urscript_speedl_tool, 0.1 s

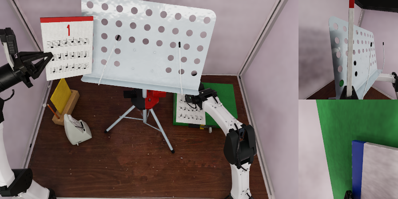R 229 967 664, 6 73 68, -9 69 -72, 0. L -279 482 445, 82 -9 56, 54 -19 -82, 5. Camera 1113, 1 85 53, 100 -1 0

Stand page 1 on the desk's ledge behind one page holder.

speedl(in_tool([0.000, -0.004, 0.003, 0.00, 0.03, 0.02]), a=5) # right
rq_move(255) # right
speedl(in_tool([0.004, -0.001, -0.004, 0.00, 0.04, -0.06]), a=5) # left
rq_move(255) # left
